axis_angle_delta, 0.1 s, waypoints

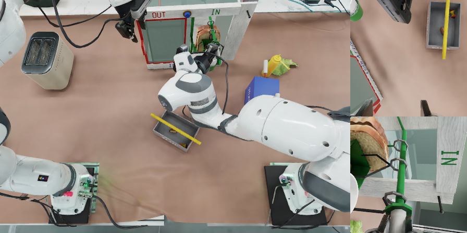R 487 -127 333, 78 -58 -24, 18 -15 97, 18. L 478 170 434, -8 -16 -98, -90 44 0, 55. Camera -50 34 1037, 33 1 -94, -1 -100 -1

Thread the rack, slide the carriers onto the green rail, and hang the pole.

right position: 0.6 -0.2 1.0; rotation: 0.08 1.00 0.06 3.5; gripper: 0.0
left position: 0.0 0.0 0.0; rotation: 0.33 0.81 0.48 0.2; gripper: 5.5
